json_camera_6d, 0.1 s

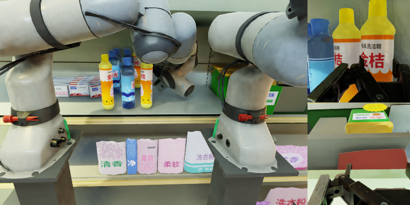R 482 -299 633, -2 60 80, -100 1 -4, 88. L -34 -228 1126, -58 -52 63, 80 -22 56, 45. Camera 369, 2 -92 -38
{"right": {"position": [0.482, -0.299, 0.633], "rotation": [0.032, 0.796, -0.604, -0.999, 0.011, -0.039], "gripper": 0.088}, "left": {"position": [-0.034, -0.228, 1.126], "rotation": [0.155, -0.829, -0.538, 0.798, -0.216, 0.563], "gripper": 0.045}}

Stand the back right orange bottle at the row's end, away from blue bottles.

{"right": {"position": [0.482, -0.299, 0.633], "rotation": [0.032, 0.796, -0.604, -0.999, 0.011, -0.039], "gripper": 0.088}, "left": {"position": [-0.034, -0.233, 1.122], "rotation": [0.153, -0.830, -0.536, 0.799, -0.215, 0.562], "gripper": 0.005}}
